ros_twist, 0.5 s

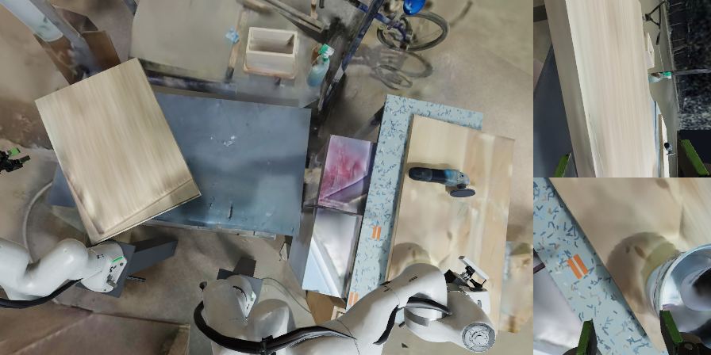R 317 -948 327, 27 -22 -94, -41 -91 9, 57. L 361 720 147, 73 -62 -30, 19 -24 95, 87. Camera 368 -353 1287, 13 3 -99, 25 -97 0

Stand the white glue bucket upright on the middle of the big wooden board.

right_twist: {linear: {x: -0.102, y: -0.089, z: -0.082}, angular: {x: -0.02, y: 0.06, z: -0.13}}
right_gripper: {position: 0.056}
left_twist: {linear: {x: 0.000, y: 0.000, z: 0.000}, angular: {x: 0.00, y: 0.00, z: 0.00}}
left_gripper: {position: 0.088}
